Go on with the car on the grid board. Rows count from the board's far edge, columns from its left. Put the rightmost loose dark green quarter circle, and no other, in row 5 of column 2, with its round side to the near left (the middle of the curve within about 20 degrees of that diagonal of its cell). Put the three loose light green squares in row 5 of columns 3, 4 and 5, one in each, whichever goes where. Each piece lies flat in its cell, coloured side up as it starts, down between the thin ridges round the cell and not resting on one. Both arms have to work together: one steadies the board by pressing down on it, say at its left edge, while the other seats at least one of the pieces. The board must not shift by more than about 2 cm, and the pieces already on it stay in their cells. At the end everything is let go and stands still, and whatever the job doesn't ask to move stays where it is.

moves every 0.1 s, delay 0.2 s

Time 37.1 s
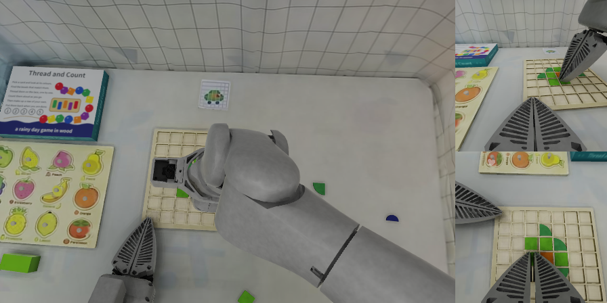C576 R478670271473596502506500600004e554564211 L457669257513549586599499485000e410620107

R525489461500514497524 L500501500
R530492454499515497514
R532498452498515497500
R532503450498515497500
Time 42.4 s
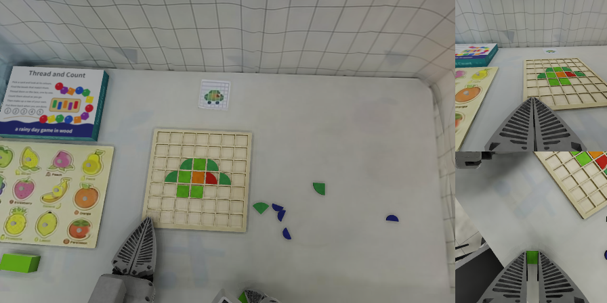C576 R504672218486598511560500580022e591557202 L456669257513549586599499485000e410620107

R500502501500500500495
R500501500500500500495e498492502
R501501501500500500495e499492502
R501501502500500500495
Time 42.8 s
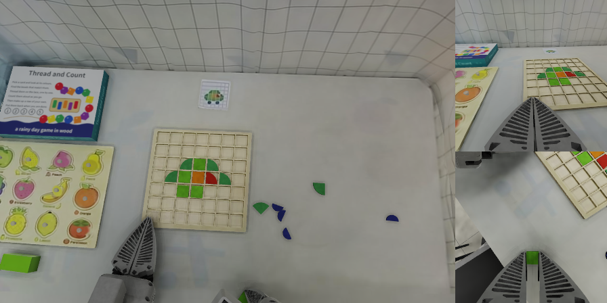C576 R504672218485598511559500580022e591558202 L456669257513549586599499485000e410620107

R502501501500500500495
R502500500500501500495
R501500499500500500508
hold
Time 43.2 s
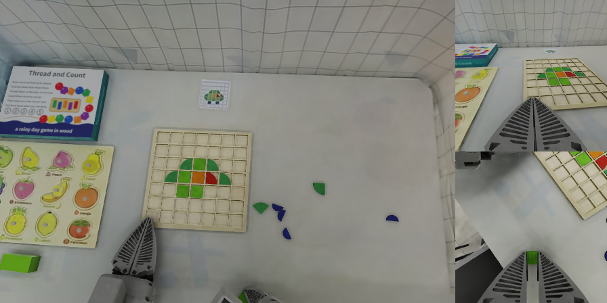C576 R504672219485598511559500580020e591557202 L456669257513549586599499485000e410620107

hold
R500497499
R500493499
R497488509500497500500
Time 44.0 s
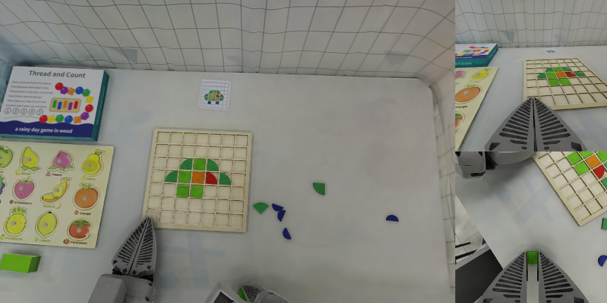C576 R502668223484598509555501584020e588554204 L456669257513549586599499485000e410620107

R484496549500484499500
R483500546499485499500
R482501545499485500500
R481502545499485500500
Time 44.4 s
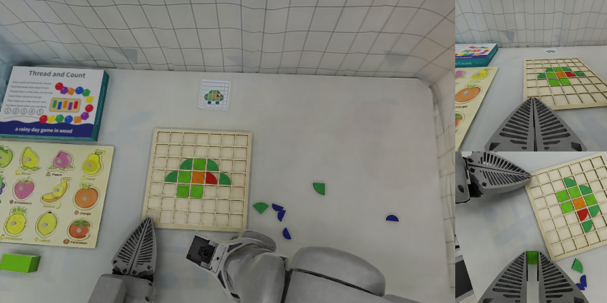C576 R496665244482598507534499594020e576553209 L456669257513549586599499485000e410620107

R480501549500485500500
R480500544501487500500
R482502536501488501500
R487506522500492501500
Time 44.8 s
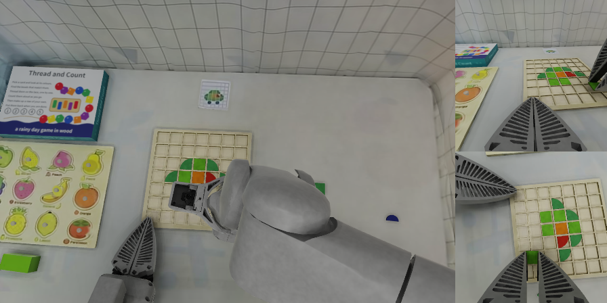C576 R490666263482598502514500599020e562553212 L456669257513549586599499485000e410620107

R491508512500496500500
R496508504
R498508500
R500507499
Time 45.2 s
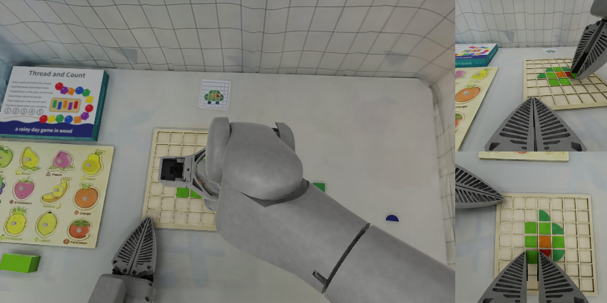C576 R486668272481598501505500600020e553557212 L456669257513549586599499485000e410620107

R500505499
R500503500
hold
hold
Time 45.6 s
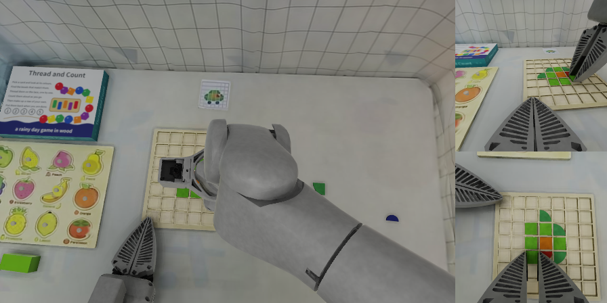C576 R486669272481598501504500600020e552558212 L456669257513549586599499485000e410620107

hold
hold
hold
hold
hold
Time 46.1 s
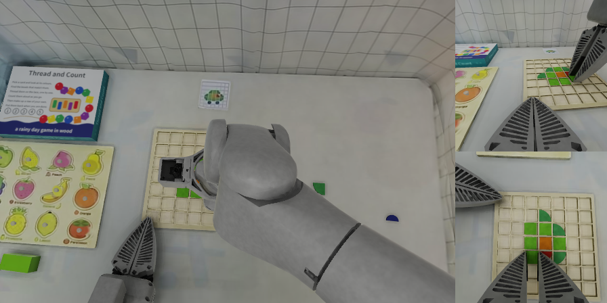C576 R486670272481598501504500600020e552558212 L456669257513549586599499485000e410620107

R501501499500500500490
R502502499
R502502500
hold
R500501500500500500514
R500500501500500500506
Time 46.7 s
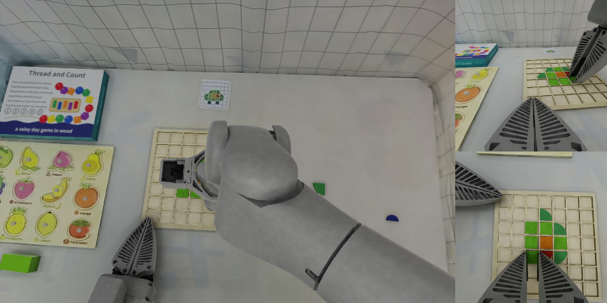C576 R486670271482598501504500600019e552558212 L456669257513549586599499485000e410620107

hold
hold
hold
hold
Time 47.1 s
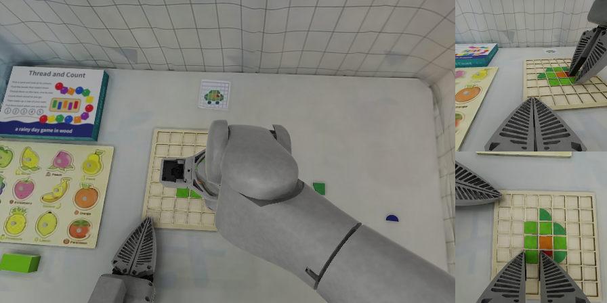C576 R486670272482598501504500600026e552559212 L456669257513549586599499485000e410620107

hold
R500500500500500500492
R500500500500500500492
R500500500500500500487
R500500500500500500490
hold
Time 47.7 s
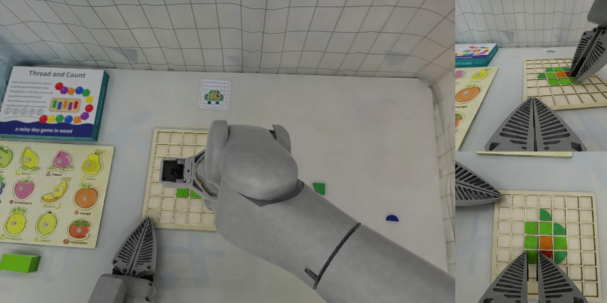C576 R486670272482598501504500600014e552559212 L456669257513549586599499485000e410620107

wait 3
R500502500
R500503500
R500502500
hold
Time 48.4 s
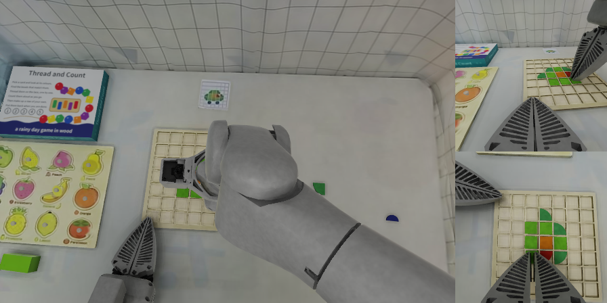C576 R486671272482598501504500600005e552559212 L456669257513549586599499485000e410620107

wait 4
R500498500
R500496500
R510491500
R521487501500501501500
R538486505501503502523
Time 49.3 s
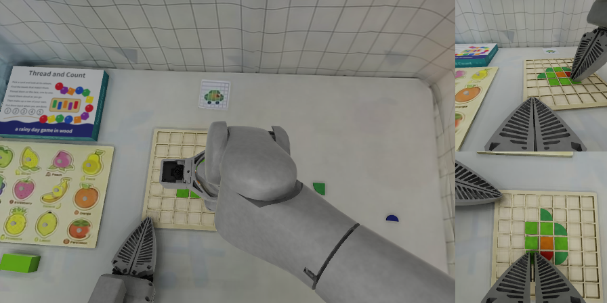C576 R487671271482598500503500600005e553558212 L456669257513549586599499485000e410620107

R548487506501504503523
R553489506501504503513
R553491506501504503500
R553492505501504502500
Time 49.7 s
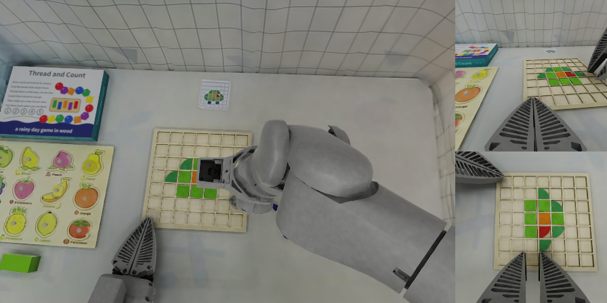C576 R502668271479598501506500600025e567553211 L456669257513549586599499485000e410620107

R553493506501504502500e541499484
R552494506501503503500e539503482
R551498502500504504500
R546501501500504503500
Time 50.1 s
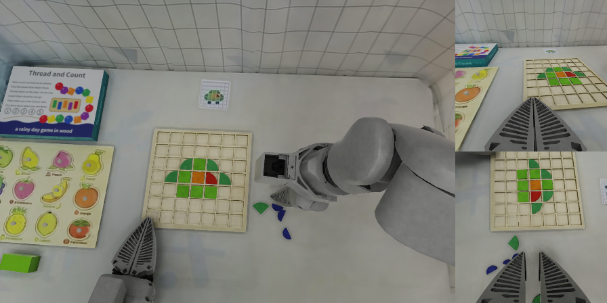C576 R523666273477597503510499599026e584551206 L456669257513549586599499485000e410620107

R539499503500503502500
R529498503
R522499504
R513499504501501501500
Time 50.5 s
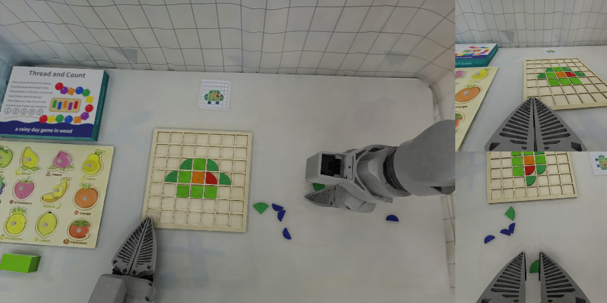C576 R540668273474597503514501599026e595552200 L456669257513549586599499485000e410620107

R507500503
R504500501
R502500501
hold
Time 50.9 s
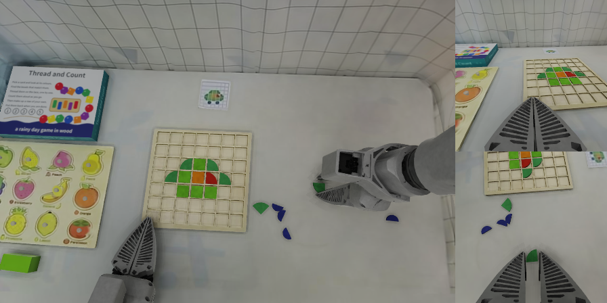C576 R545668274474596504515500599026e597552198 L456669257513549586599499485000e410620107

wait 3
R500501500
R500504499
R500505499
R500506499
R500505499
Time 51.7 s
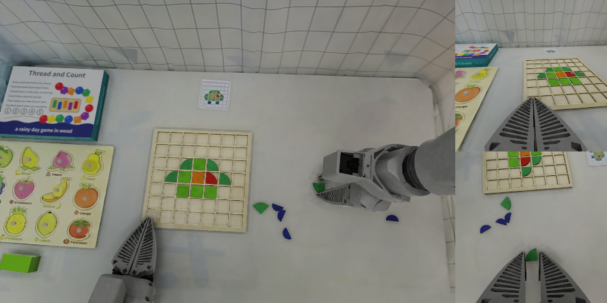C576 R545669274474596504515500599026e597553198 L456669257513549586599499485000e410620107

R500503500
R499502500
hold
hold
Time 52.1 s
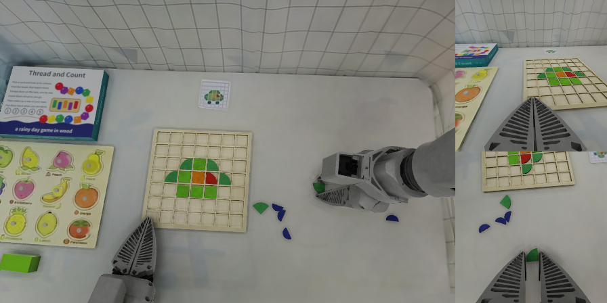C576 R546671273473596504515500599026e597554198 L456669257513549586599499485000e410620107

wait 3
R500501500
R500502500
hold
R499501501
R499501501
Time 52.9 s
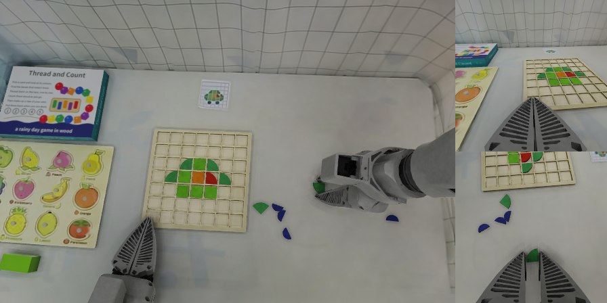C576 R545671273474596504515500599026e597554198 L456669257513549586599499485000e410620107

R499501500
R499501500500501500495
R499501500500501500495
R499501500500500500495
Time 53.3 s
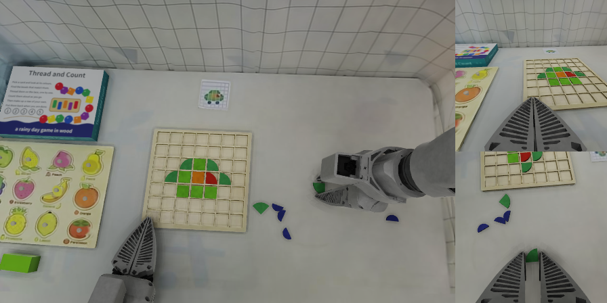C576 R546672273474596504515500599027e597554198 L456669257513549586599499485000e410620107

R500500500500500500495
R500499500500500500495
R500499500500500500495
R500499500500500500495
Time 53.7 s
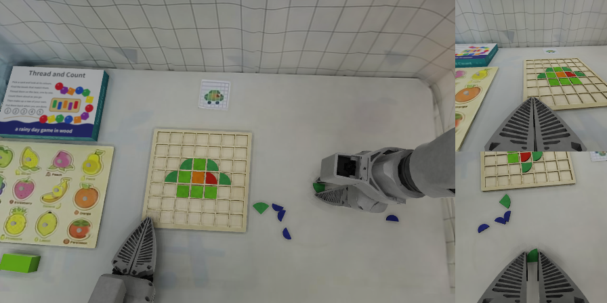C576 R545672273474596504516500599020e597554198 L456669257513549586599499485000e410620107

R500499500500500500495
R500495500500500500495
R500492500500500500509
R489487501
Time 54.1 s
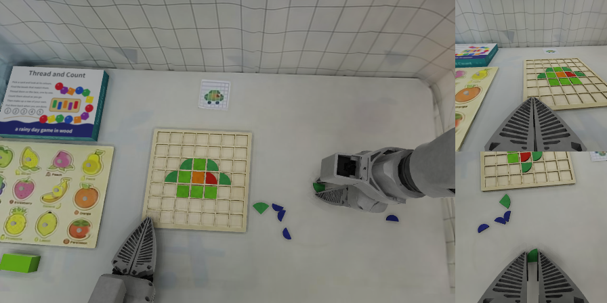C576 R545672273474596504516500599019e597554199 L456669257513549586599499485000e410620107

R477484501
R455484502
R442487502
R436492500
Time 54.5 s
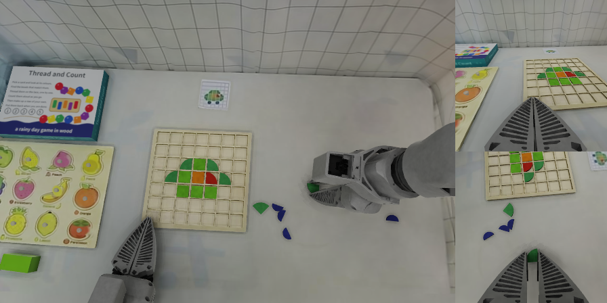C576 R539667273474596504516500599019e594552200 L456669257513549586599499485000e410620107

R436496498500498500500
R437500497
R437501497e457515515
R436502497e453518513
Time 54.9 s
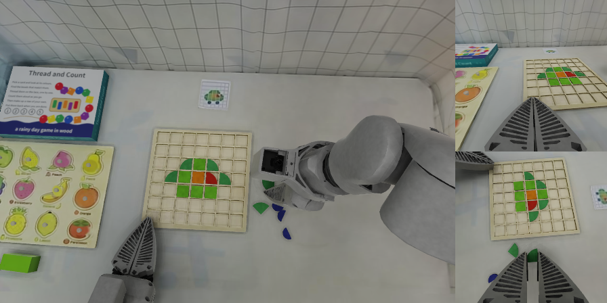C576 R514663274473596505515499599019e582552207 L456669257513549586599499485000e410620107

R438506495
R436506496499499499500
R435506496
R442506495
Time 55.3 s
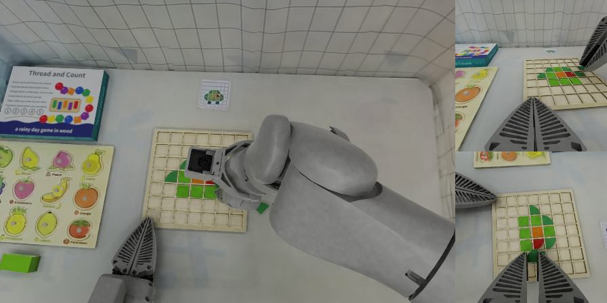C576 R489663274474596505515499599019e563557211 L456669257513549586599499485000e410620107

R451507495
R467507496499499501500
R477508495
R489508497
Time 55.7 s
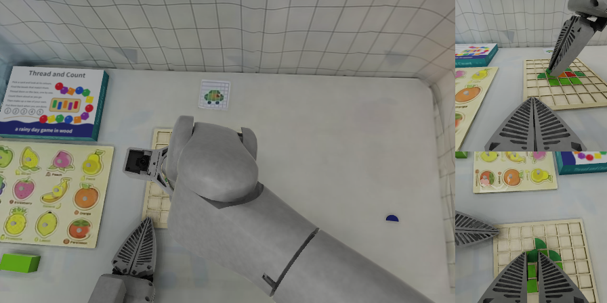C576 R469665274474596504514500599019e543563211 L456669257513549586599499485000e410620107

R495507497
R500506499
R500505499
R500503499
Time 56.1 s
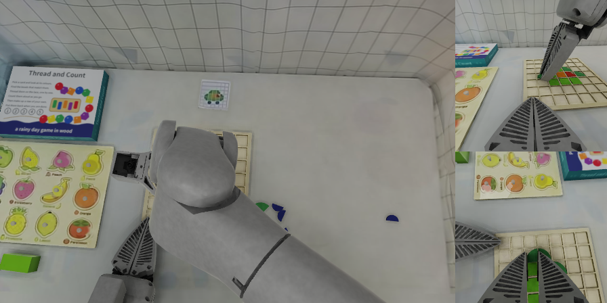C576 R465667273473596504514500599019e538566209 L456669257513549586599499485000e410620107

R500502499
R501502499
R501502499
R501502499
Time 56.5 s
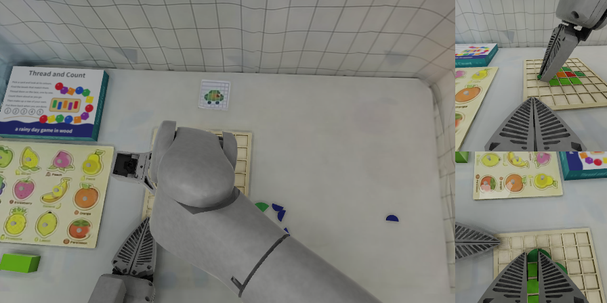C576 R465668273473596504514500599019e537566209 L456669257513549586599499485000e410620107

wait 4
R501501500500500500490
R501502500
R501503500
R500504500
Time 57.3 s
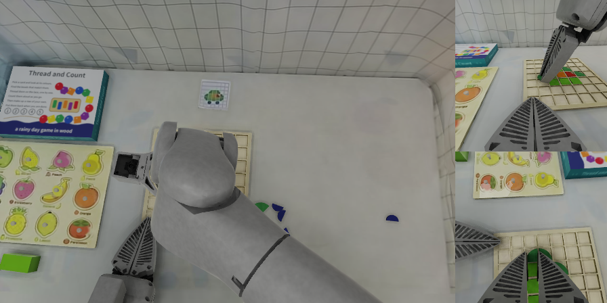C576 R465669273473596503513500599019e537566209 L456669257513549586599499485000e410620107

R501503501
hold
R500500501501500499514
R500500501501500499509
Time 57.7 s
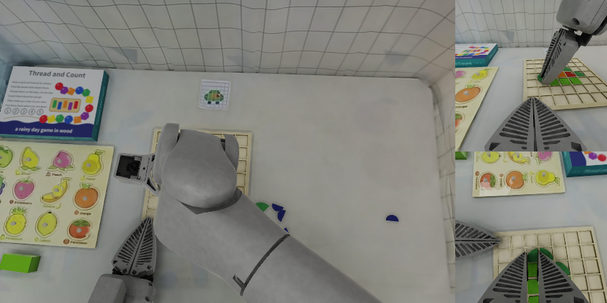C576 R465670272473596503513501599019e537567209 L456669257513549586599499485000e410620107

R499500500500500500506
hold
hold
hold
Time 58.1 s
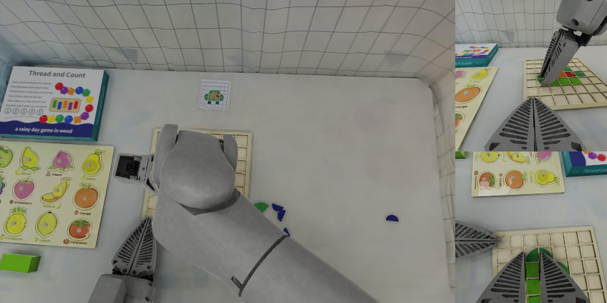C576 R465670273473596503514500599027e537567209 L456670257513549586599499485000e410620107

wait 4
R500498500
R500495500
R505486499
R510477499
R516472498501500500512
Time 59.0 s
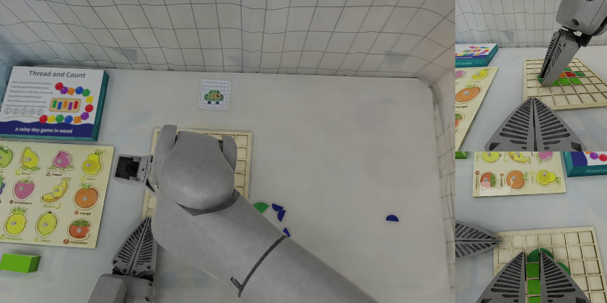C576 R465670272474596503513501599027e538566209 L456670257513549586599499485000e410620107

R522472496501500500512
R521477498501501500508
R516483500
R509488500
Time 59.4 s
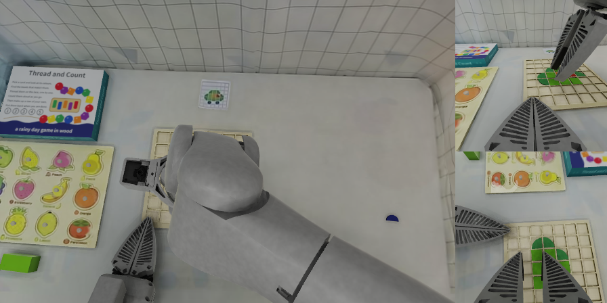C576 R472662269474597503512501599037e548559212 L456670257513549586599499485000e410620107

R505491501
R501493502
R499494502
R498495502
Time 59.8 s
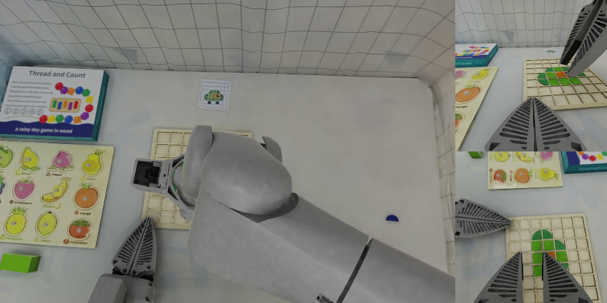C576 R476659268474597503513500599038e554556213 L456670257513549586599499485000e410620107

R499495502
R499495502
R498495502
R499497501
R499498501
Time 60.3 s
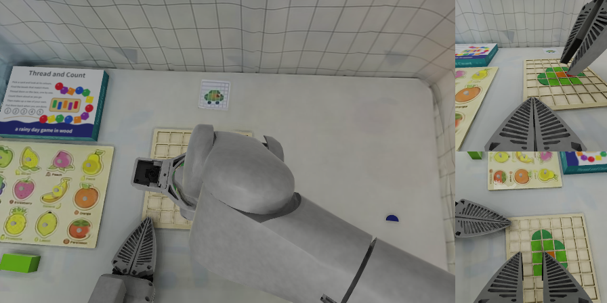C576 R476658269474597503513500599038e554555213 L456670257513549586599499485000e410620107

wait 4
L500498500
L500496500
L500486495
L499477491
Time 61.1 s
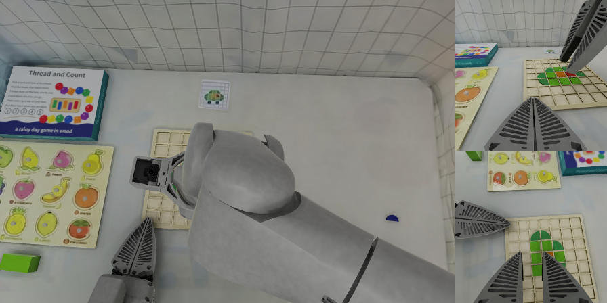C576 R476658269474596504513500599038e554555213 L456669257513550586599500485000e410620107

L498471485
L497472479
L498478480
L499484483
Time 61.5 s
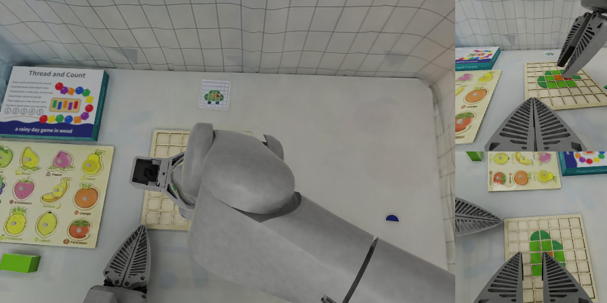C576 R476658269474596504513500599038e554555213 L455662252513551585599500485000e409618103

L499489490
L500492495
L501494499
L501494500
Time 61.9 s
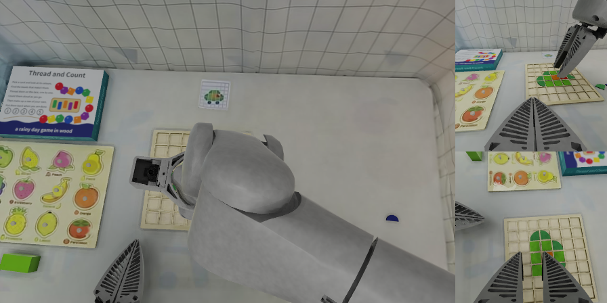C576 R476658269474596504513500599038e554555213 L454658246513551585599500485000e409615097

L501495501
L500495502
L500495502
L501495502
L501496502
L500497501
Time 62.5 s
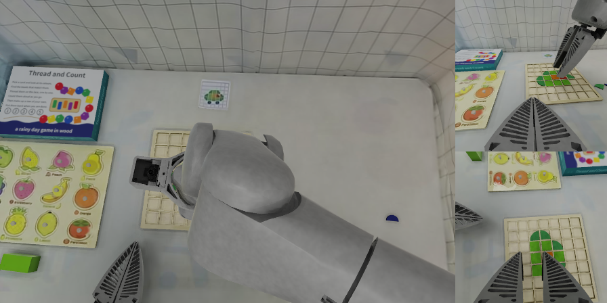C576 R476658269474596504513500599038e554555213 L454657246513551585599500485000e409615096

L500497501
L500498501
hold
hold
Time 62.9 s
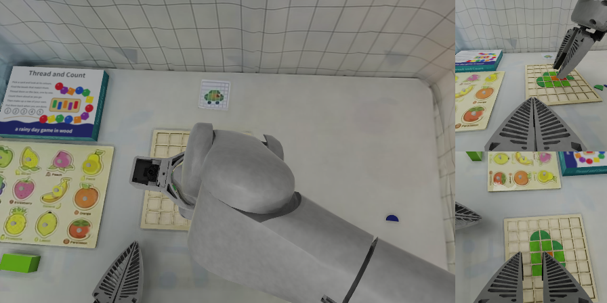C576 R476658269474596504513500599038e554555213 L455656246513550585599499485000e409615096

hold
hold
hold
hold
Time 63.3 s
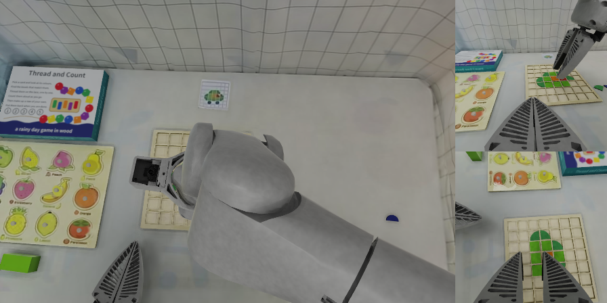C576 R476658269474596504513500599038e554555213 L455656246513550585599499485000e409615096

hold
hold
hold
hold
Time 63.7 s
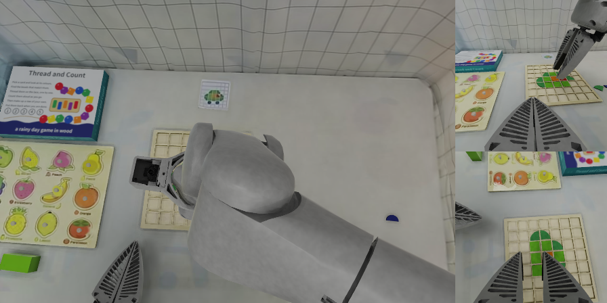C576 R476658269474596504513500599038e554555213 L455656246513550586599499485000e409615096

hold
hold
hold
hold
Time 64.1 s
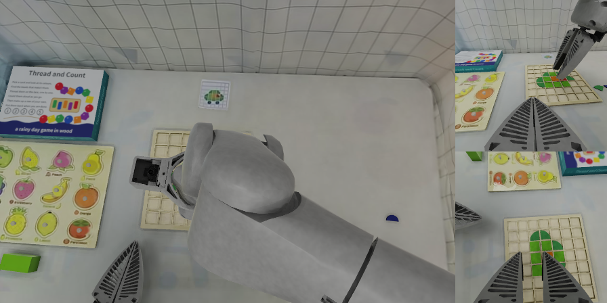C576 R476658269474596504513500599038e554555213 L455656246513550586599499485000e409615096

done
